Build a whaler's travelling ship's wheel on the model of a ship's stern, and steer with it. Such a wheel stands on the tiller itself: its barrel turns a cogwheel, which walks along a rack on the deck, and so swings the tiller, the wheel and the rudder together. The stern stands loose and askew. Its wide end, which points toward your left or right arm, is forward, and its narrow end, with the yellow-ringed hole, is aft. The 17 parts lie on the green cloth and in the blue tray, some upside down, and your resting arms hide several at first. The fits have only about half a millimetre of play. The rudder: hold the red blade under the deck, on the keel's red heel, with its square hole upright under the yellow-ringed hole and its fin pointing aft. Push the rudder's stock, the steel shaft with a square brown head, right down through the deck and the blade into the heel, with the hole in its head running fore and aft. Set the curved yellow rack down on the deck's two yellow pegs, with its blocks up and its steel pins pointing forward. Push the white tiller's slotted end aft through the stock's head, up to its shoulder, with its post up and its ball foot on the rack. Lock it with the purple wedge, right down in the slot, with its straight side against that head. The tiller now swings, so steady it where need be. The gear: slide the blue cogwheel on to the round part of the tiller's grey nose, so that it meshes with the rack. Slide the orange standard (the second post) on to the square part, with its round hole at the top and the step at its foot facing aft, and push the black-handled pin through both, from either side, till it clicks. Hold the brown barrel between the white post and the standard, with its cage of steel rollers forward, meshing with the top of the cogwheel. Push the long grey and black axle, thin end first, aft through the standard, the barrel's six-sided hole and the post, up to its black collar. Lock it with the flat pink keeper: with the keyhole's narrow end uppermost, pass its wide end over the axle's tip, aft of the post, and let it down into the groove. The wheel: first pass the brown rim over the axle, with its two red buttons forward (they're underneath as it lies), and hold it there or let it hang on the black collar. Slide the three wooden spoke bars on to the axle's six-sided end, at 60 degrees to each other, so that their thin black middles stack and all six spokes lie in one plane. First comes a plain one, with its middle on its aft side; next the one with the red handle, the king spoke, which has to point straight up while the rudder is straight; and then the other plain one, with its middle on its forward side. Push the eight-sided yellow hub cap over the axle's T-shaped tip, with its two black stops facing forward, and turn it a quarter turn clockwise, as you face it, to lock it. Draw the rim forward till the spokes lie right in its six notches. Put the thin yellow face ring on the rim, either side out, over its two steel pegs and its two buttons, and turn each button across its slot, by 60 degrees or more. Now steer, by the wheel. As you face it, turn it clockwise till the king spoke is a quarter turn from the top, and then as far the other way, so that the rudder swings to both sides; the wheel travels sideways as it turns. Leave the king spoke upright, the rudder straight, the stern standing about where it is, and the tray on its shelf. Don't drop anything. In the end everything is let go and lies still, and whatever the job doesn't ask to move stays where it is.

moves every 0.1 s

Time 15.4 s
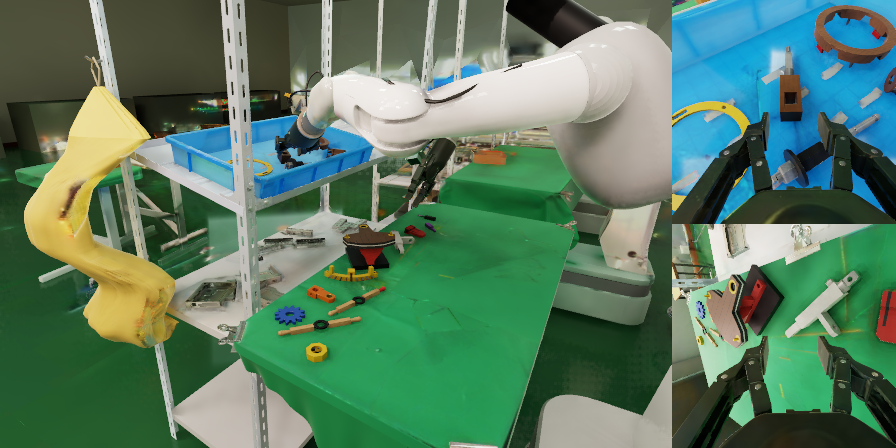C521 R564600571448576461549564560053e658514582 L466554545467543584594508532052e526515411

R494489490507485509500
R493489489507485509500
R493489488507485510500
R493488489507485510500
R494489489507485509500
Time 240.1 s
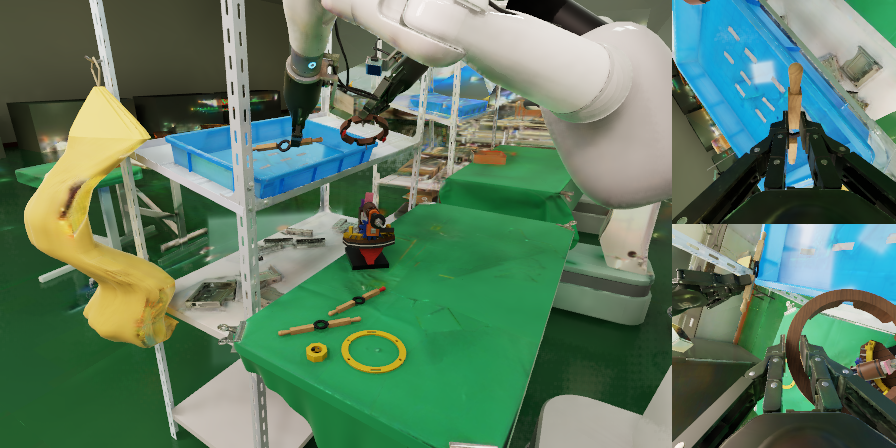C521 R517527520435560454509566574016e638464574 L477537491485567573498573432011e533482388

R511508470485500493490 L524491484510496487490
R508507478488500494490e496515507 L517494486507497490490
R507510479488500494490e495518507 L517496487506496490490
R506514475485501493490 L522494487508495486490
R505513481489501494490 L515497488506496490490
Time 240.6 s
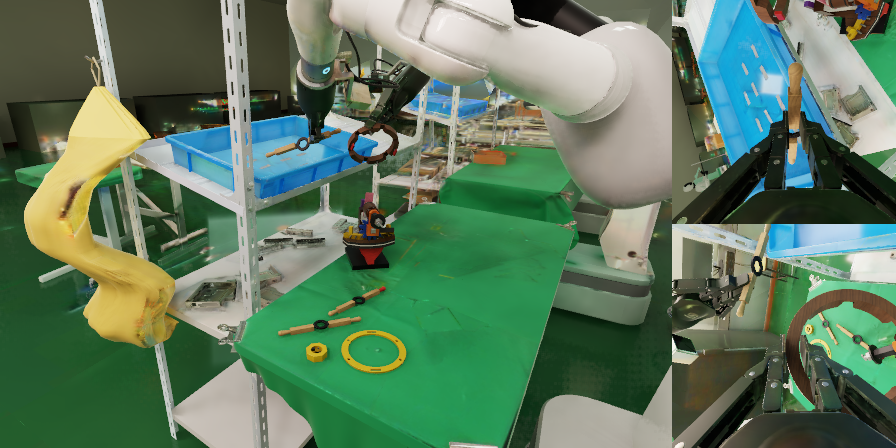C521 R521532508441555441518580557016e634472576 L488534484494559580518580443011e537488378

R504513481489501494490 L514499490505496490490
R504517475486501492490 L520499490507495487490
R505517480489500493490 L515500490505496490490
R503516482489501494490 L512501491504496489490
R503520478486502493490 L516502492505496486490
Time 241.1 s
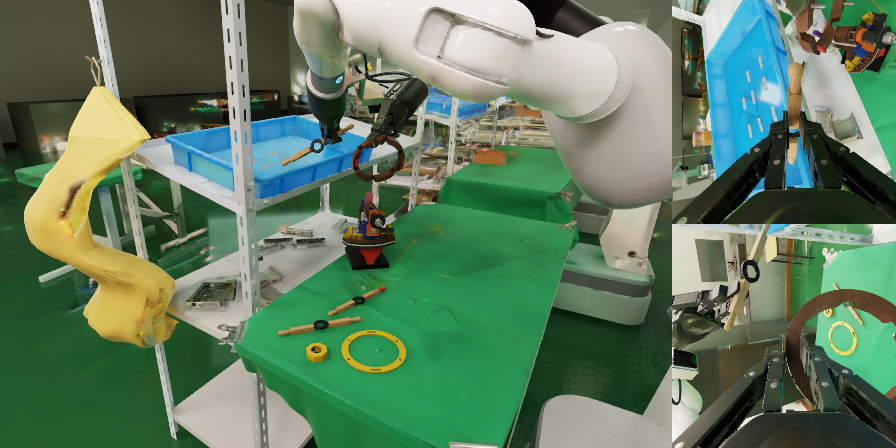C521 R523540498446548431527588540016e631482578 L496534480500553585538579451011e541492371

R505520481489501494490 L512504492504496489490
R504519481489500496490 L510504494503496489490
R502521479487501497490 L511505495503496487490
R504525481487501496490 L510506494502496488490
R502519487490501498490 L507506496501497490490
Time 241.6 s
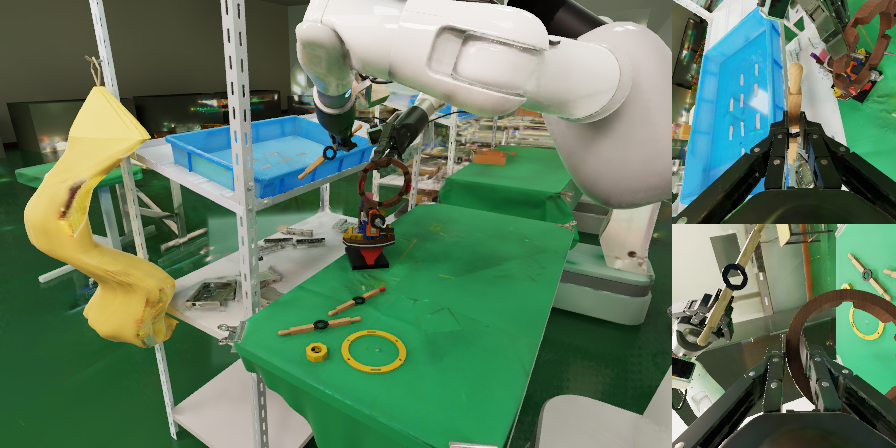C521 R524551488448536423533592521016e628498580 L502536478505548588556571458011e543495368

R499518493493501499490 L505504498501498493490
R499516495494501500490 L504505498501498494490
R500513495495501500490 L503503498501498495490
R501511495496501499490 L502503498500498496490
R500508497497501500490 L501502498500499497490
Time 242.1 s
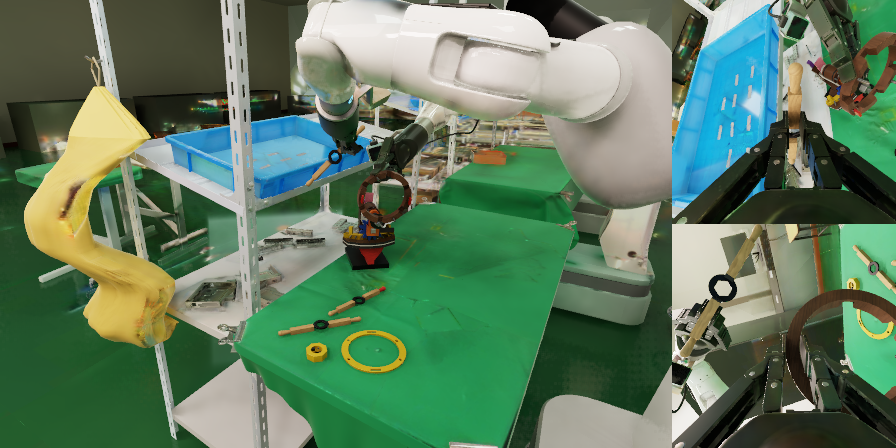C521 R524558486447530421533594513016e628509579 L504538477507547588563566460011e544496367

R500507498 L501502498501499497490
R500508498497501499490 L501503499501499497490
R499507498497501500490 L501503499500499497490
R501507497 L500502498
R501504498
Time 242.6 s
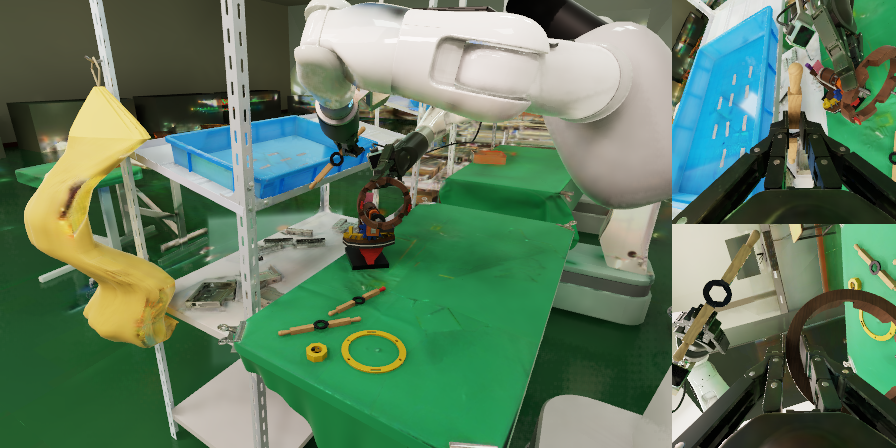C521 R524561485446527420533594510016e629514578 L505539477508546589566564461011e544497367

hold
hold
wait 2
R499514503497501500490 L503505499501498493490
R497528506494501501490 L506510499501497488490
R498534507494502500490 L507513499501497487490
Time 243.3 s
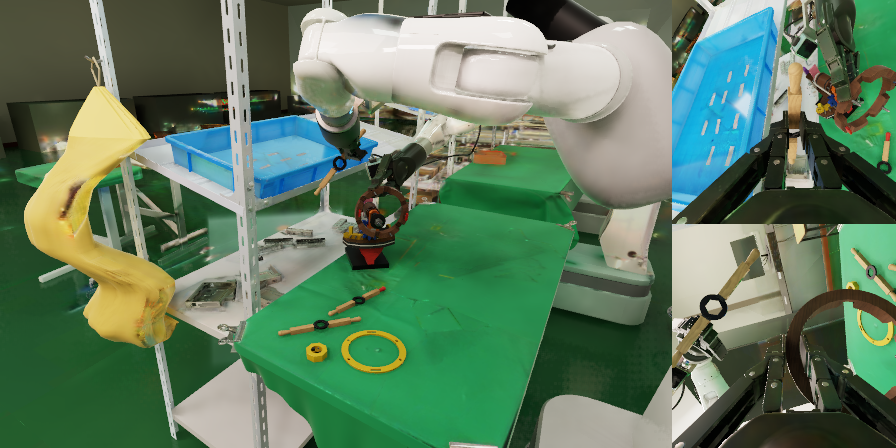C521 R523567487444523420531595506016e629520576 L506541477510544589573558463011e544498367

R498523513496501500490 L507515500501497485490
R497516521497501501490 L508519501501496482490
R496512527 L509522503501496481490
R500511526 L509523503500496480490
R500507525 L509524504500495480490
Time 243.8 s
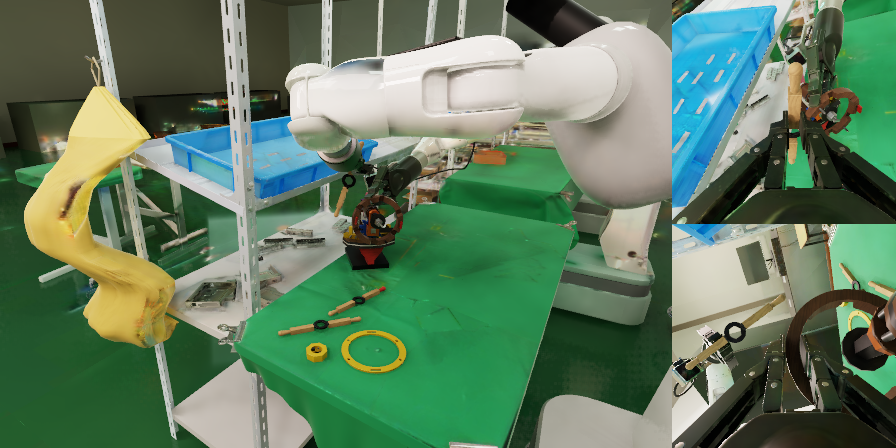C521 R522577499443519420530595501016e625530571 L511552477517538591591530471011e541503371

R501507522 L509523505500495481490
R501503512 L508523505499495481490
R500500502 L508522505499495481490
L509522506499495481490
L509522506498495481490
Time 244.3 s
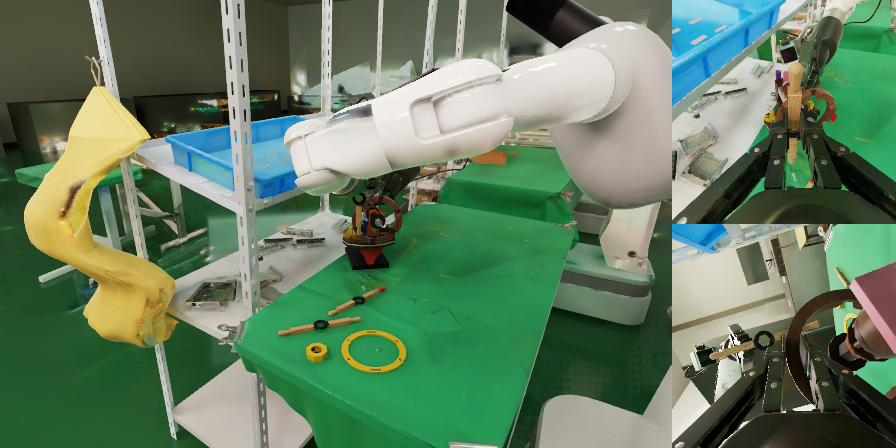C521 R522578503443519420530595501016e621531569 L515563479520534592598496480011e539509373

L509521506498495481490
L509520506498494482490
L509521507498494482490
L509520506498494481490
L509521506498495481490
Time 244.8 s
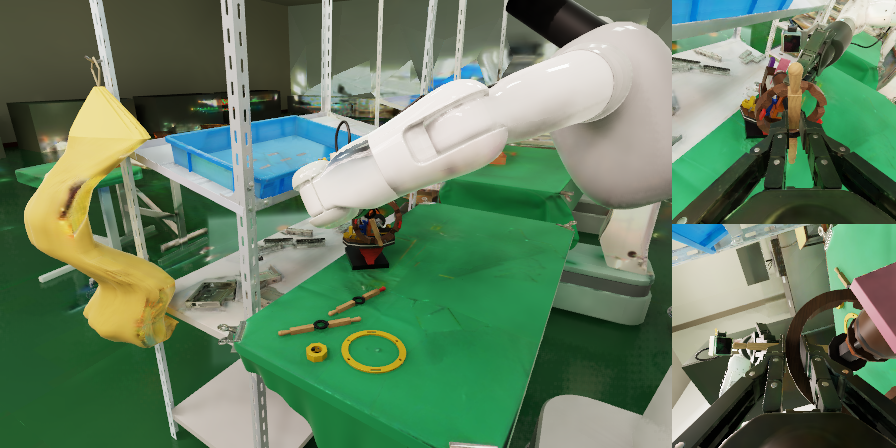C521 R522578503443519420530595501016e621531569 L519573482521531593592463491011e538514376

L509521507498495481490
L509520507498495481490
L509519507498494482490
L508518507498494482490
L508517506498495483490
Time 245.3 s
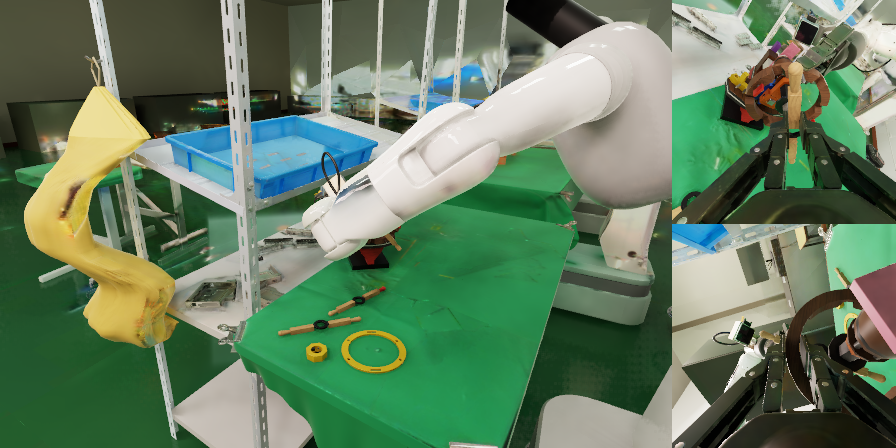C521 R522578503443519420530595501016e621531569 L523582485521527594575434502011e538521379

L505511505499497489490
L505508504499498490490
L503508505499497489490
L504507504499498492490
L502503505500499497490
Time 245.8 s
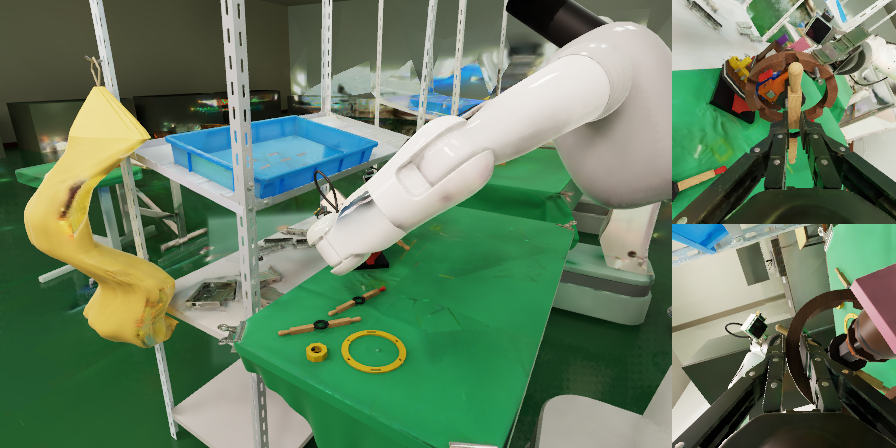C521 R522578503443519420530595501016e621531569 L525586486521526594564423507011e538525381

L500501507
L500501508500500499490
L500500509
L500500509500500499490
L501500505
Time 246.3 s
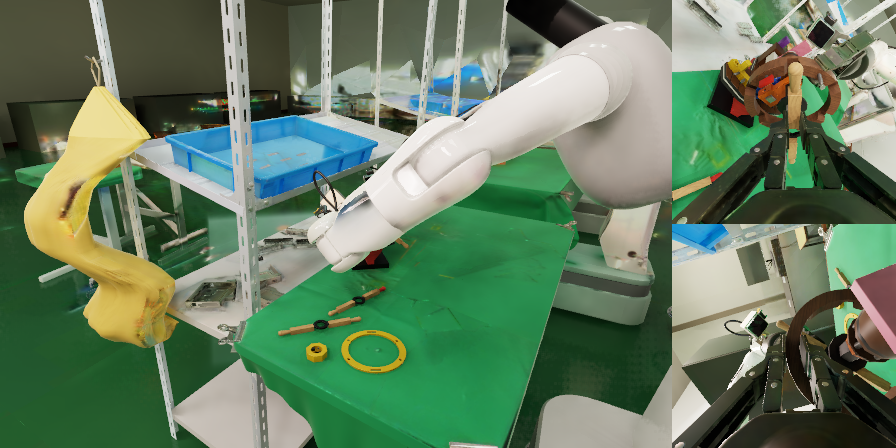C521 R522578503443519420530595501016e621531569 L525587490521526594562422507011e537525382

L501500502
hold
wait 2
L500500503
L500500505
L501500505500501501490
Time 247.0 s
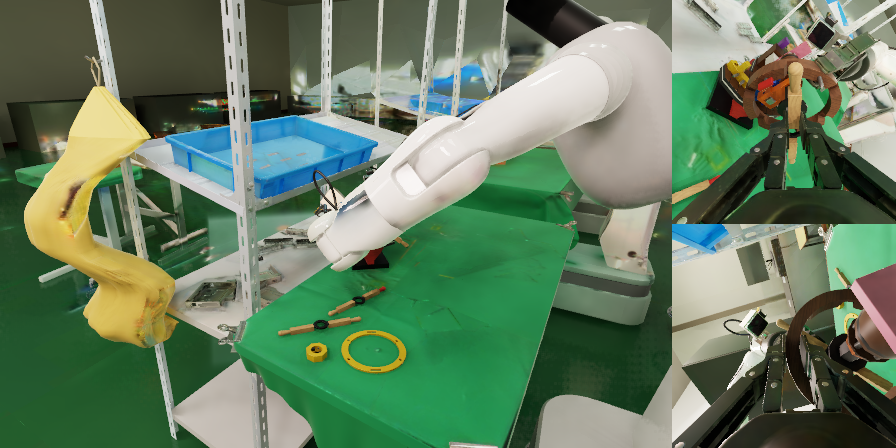C521 R522578503443519420530595501016e621531569 L525587491521526594562422507011e537525383

L501501505
L501500504
L501500504
L501500503
L501499503
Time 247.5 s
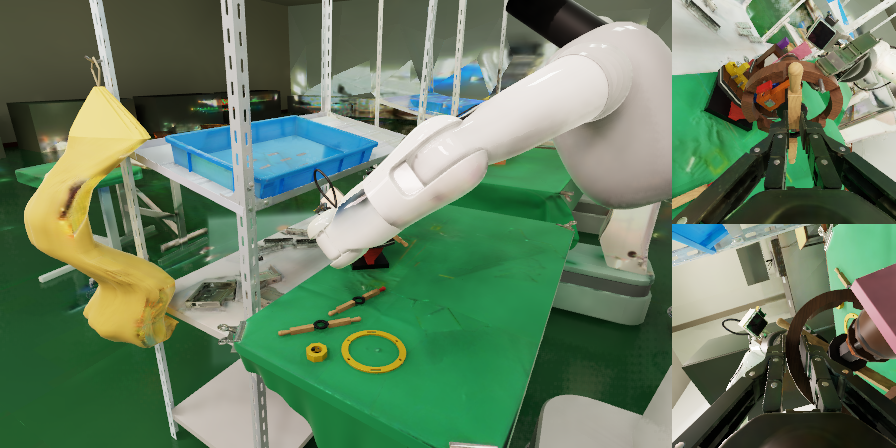C521 R522578503443519420530595501016e621531569 L525587493522526594563422507011e537525383

L500499502
L498499500
L499500500
L501500502
L501501503
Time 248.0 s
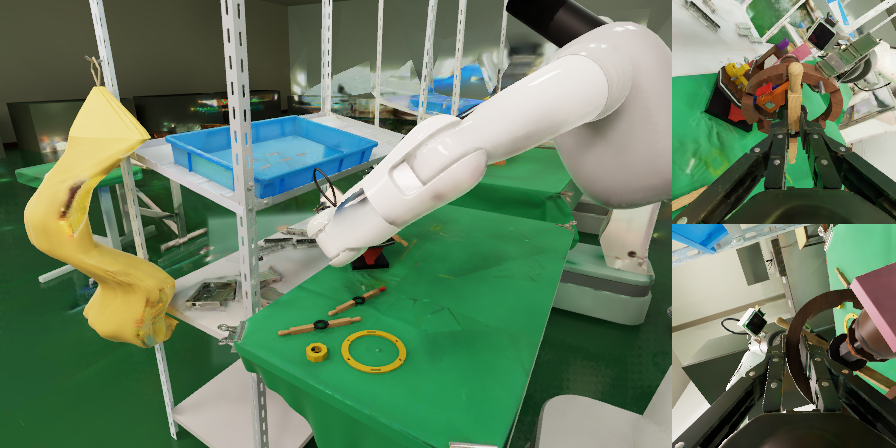C521 R522578503443519420530595501016e621531569 L524587494521526594563422507011e536525384

L501501503
hold
hold
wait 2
L500499502500500501490
L500499503
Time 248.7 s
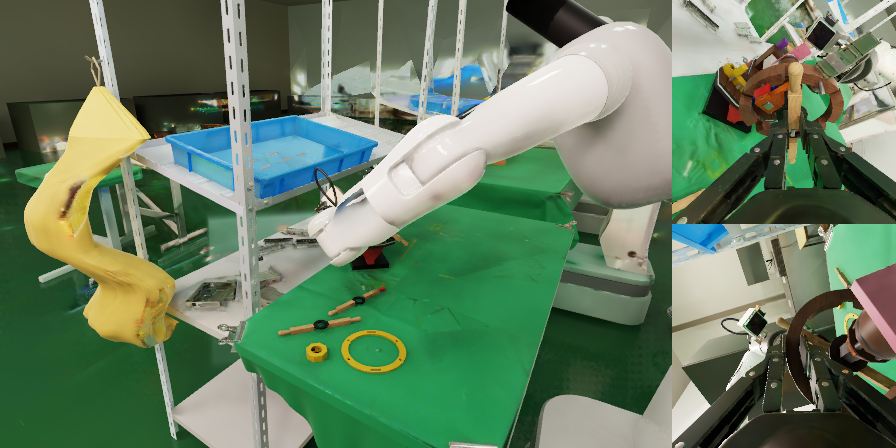C521 R522578503443519420530595501016e621531569 L525587495522526594563423507011e536525384

L498499503
L498500502500500501490
L499500503
L499500504
L499499502
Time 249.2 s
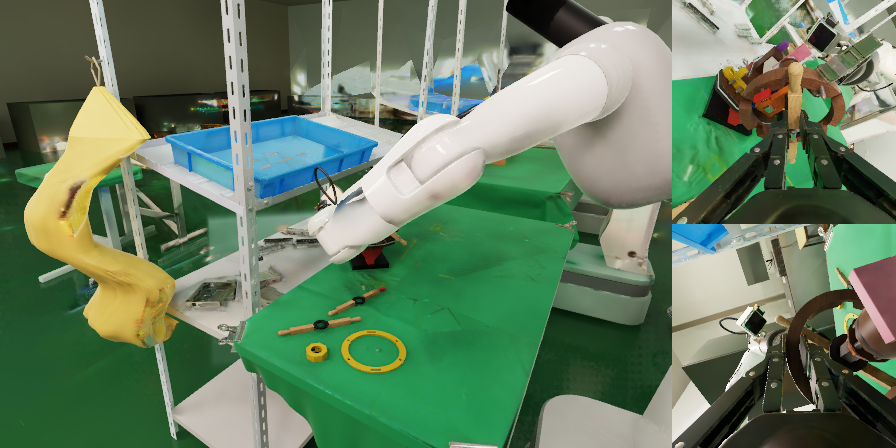C521 R522578503443519420530595501016e621531569 L525587496521526594564423507011e536524384

hold
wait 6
L499500503
L499500506499500501490
L500500506
L500500505
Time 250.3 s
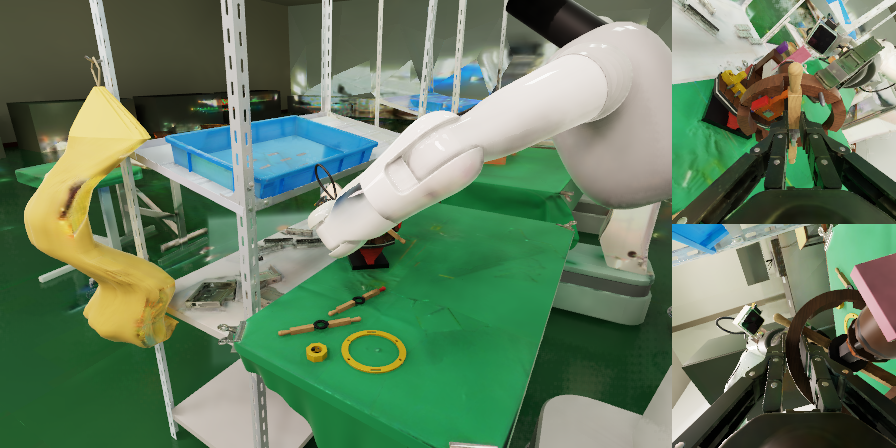C521 R522578503443519420530595501016e621531569 L524586498521527594564424507011e536523384

L499501506500499500490
L500500505
hold
hold
hold
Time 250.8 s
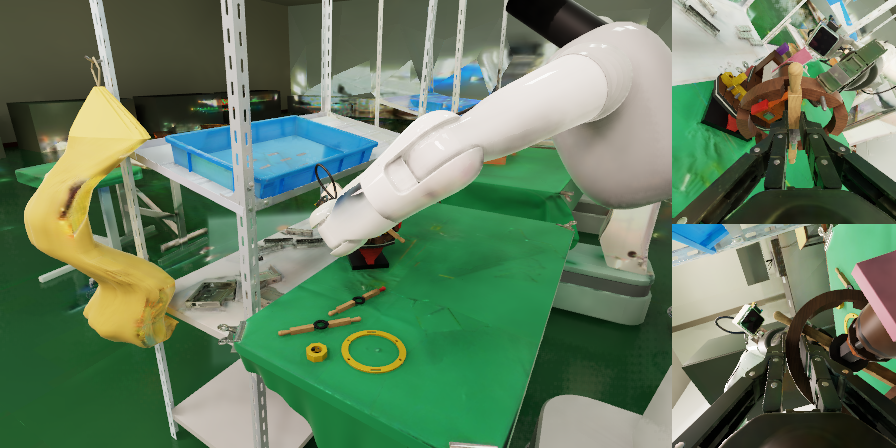C521 R522578503443519420530595501016e621531569 L524587500521527594564424508011e536523384

hold
L500500500500500501514
L500500500500500501514
L500500500500500500512
hold
hold
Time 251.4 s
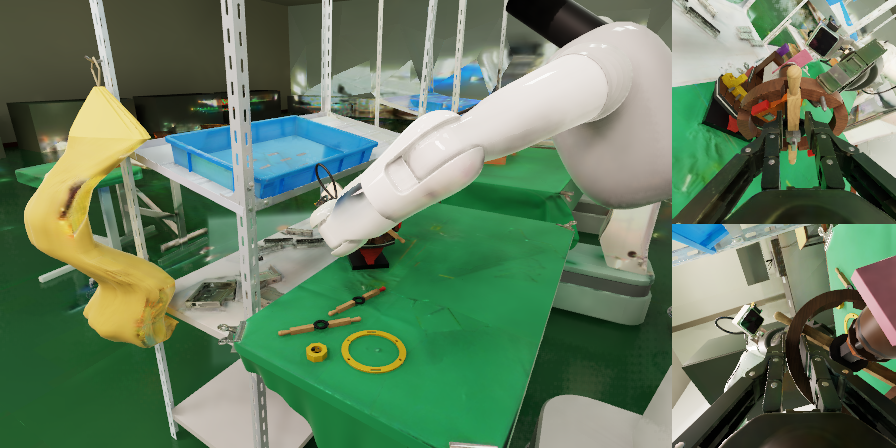C521 R522578503443519420530595501016e621531569 L524586500520527594565424508024e536523384

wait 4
L498497489
L496494478
L493495472499500501511
L494495472498501502511
L496500481495505507508
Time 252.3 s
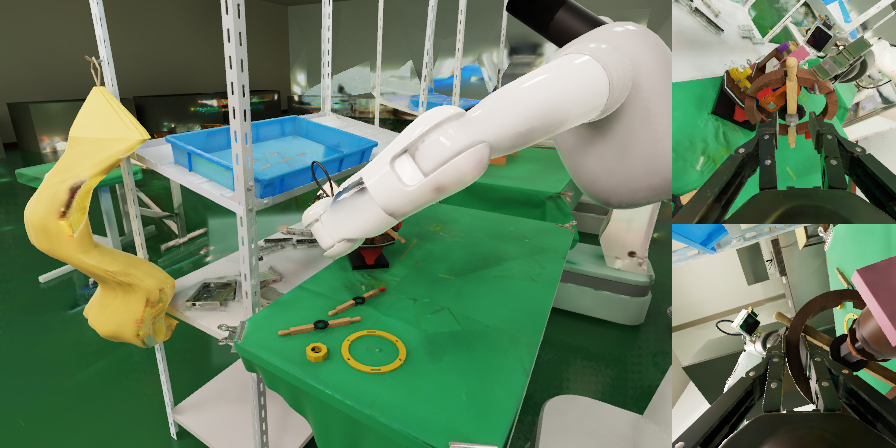C521 R522578503443519420530595501016e621531569 L522584490522529593567426508033e536521382

L497506489493508511500
L498508494492510513500
L499510494491510513500
L497511493491511514500
L497512492491511514500
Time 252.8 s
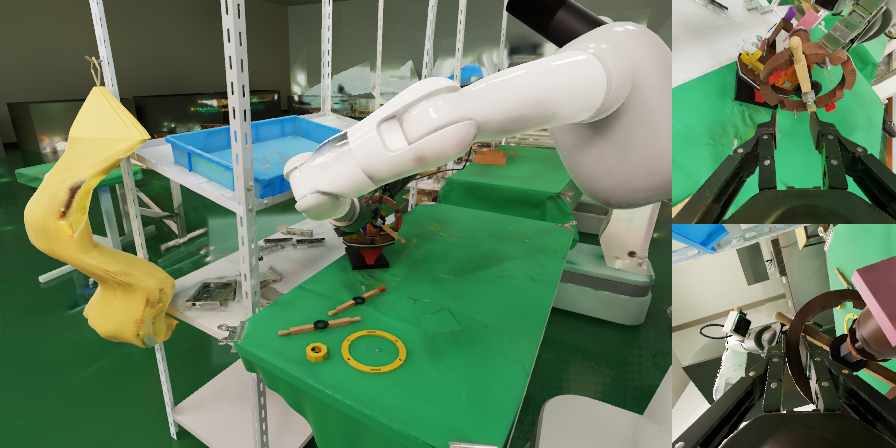C521 R522578503443519420530595501016e621531569 L521589485528548583583444505034e532512386

L497513493491511514500
L497513493491512513500
L496512492491512513500
L496512492492513513500
L496513492492513513500
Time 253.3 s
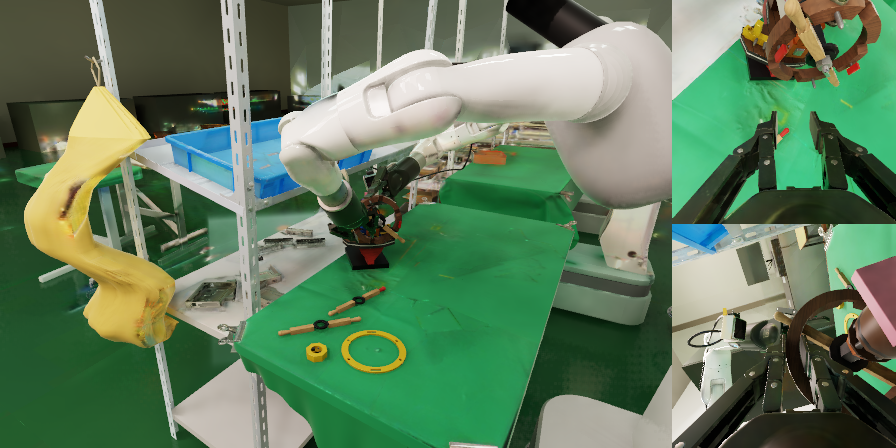C521 R522578503443519420530595501016e621531569 L519595482530565570593463494034e529505391

L496513492491513512500
L496512492491513512500
L495512492491513512500
L495513491491513512500
L494513492491513512500
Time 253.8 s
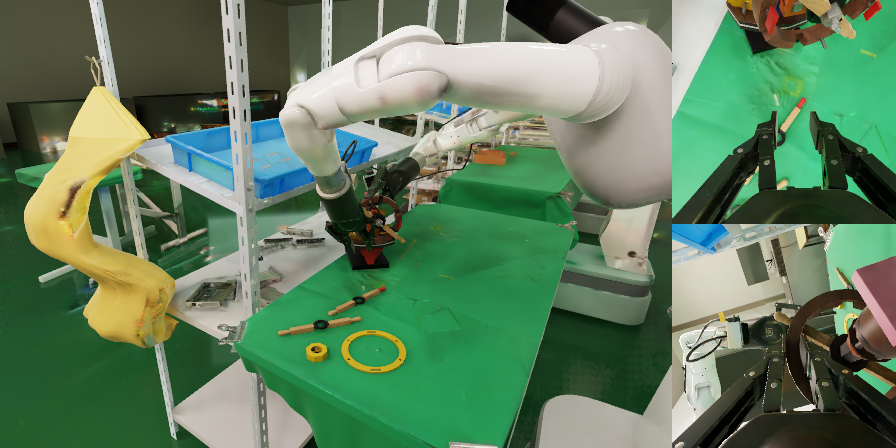C521 R522578503443519420530595501016e621531569 L517602477528582550595482476034e526497400

L494512492491514512500
L494512492491514511500
L494512491491514511500e497492517
L494512491491514511500e498493516
L493511493491515511500
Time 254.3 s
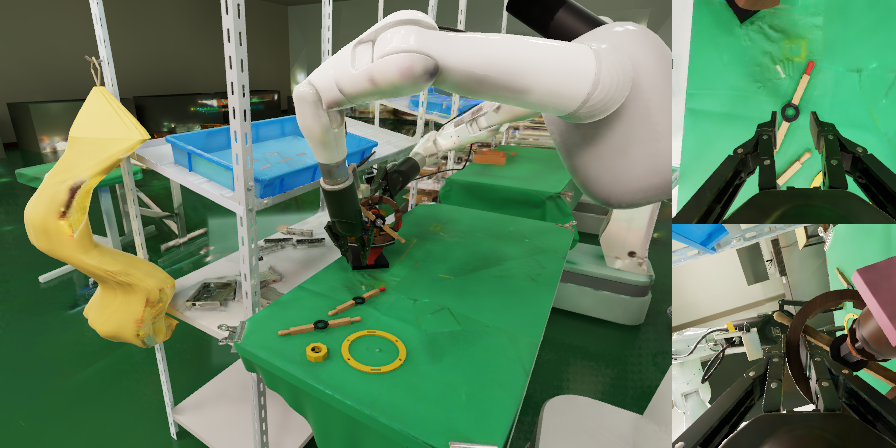C521 R522578503443519420530595501016e621531569 L514608472521593529589494455034e525491408

L493511493491515510500
L493512492491514510500
L493512492491514510500
L493511492491515510500
L493511493490515509500
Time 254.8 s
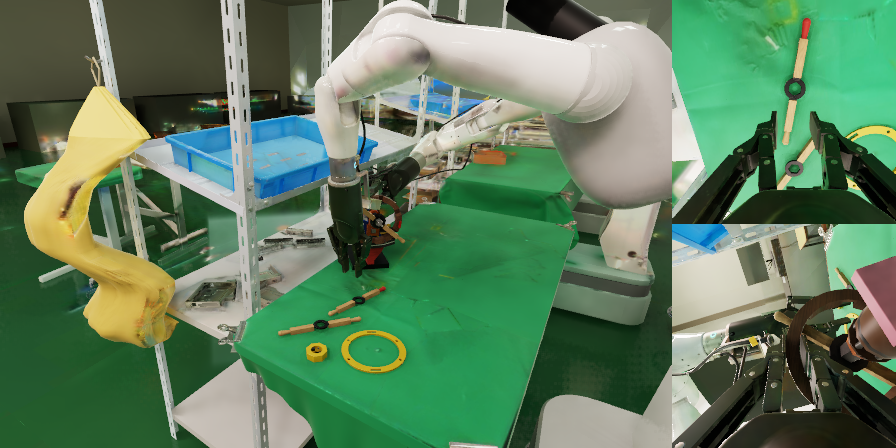C521 R522578503443519420530595501016e621531569 L510614468509599510575500434034e525487419

L494511494491514509500
L495510496492513508500
L497505496495508504500
L498504499498503502500
L499507498
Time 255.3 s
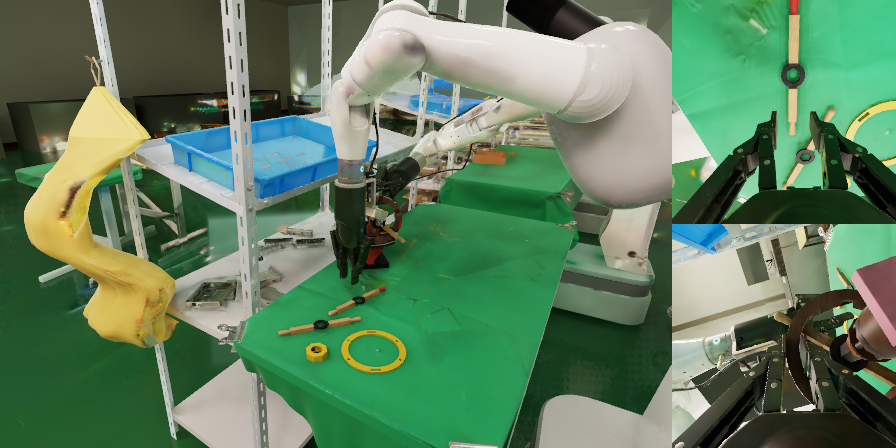C521 R522578503443519420530595501016e621531569 L509618467501600500565500424034e526485427

L500509499
L500508499
L499508499499501501500
L499506499
L500503500e498507498
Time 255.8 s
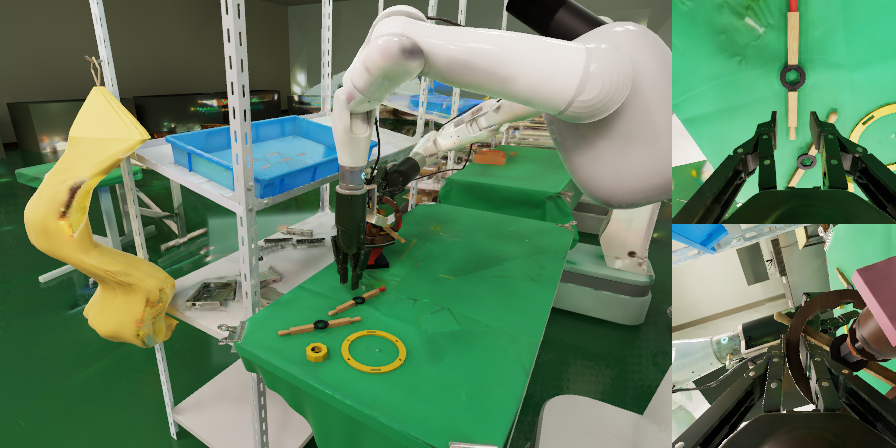C521 R522578503443519420530595501016e621531569 L509621467500600500565500424034e526487428

Le498506496
hold
L499500498
hold
hold
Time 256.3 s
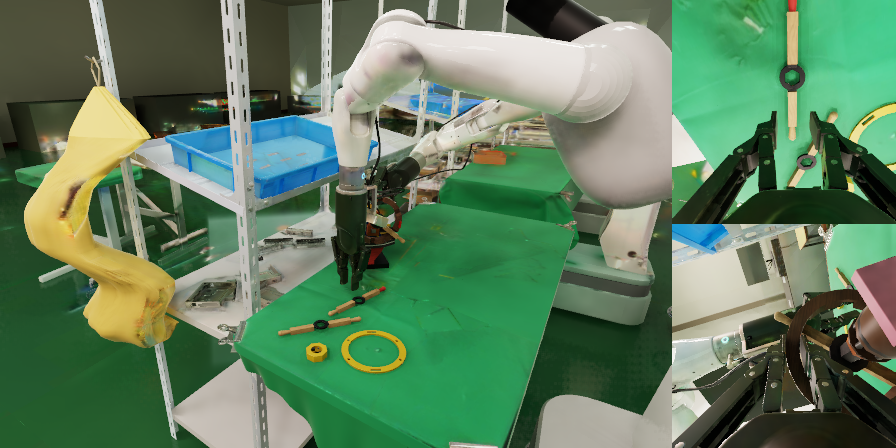C521 R522578503443519420530595501016e621531569 L509622467500600499565500424034e525489427

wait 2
L500510499500500500495
L500519499500500499495
L501515499
L501513500
L501514502
